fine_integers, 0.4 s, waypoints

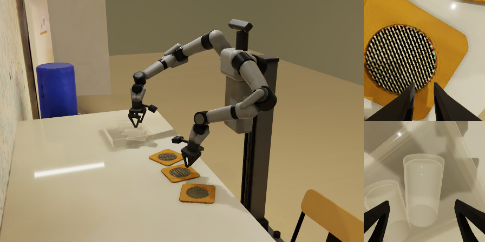R 450 -283 103, 0 1 -100, 54 84 0, 78. L 330 177 44, 13 -24 -96, -83 -56 3, 22. Camera 931 1690 852, -33 -88 -34, -94 35 0
45017,-28256,10320,-8774,-30097,-107,7774,33021,17681,4350,26259,-13884,3400,2205

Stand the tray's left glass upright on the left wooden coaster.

45033,-28249,10347,-8782,-30094,-104,7823,33378,18182,6285,26487,-14006,3503,2205
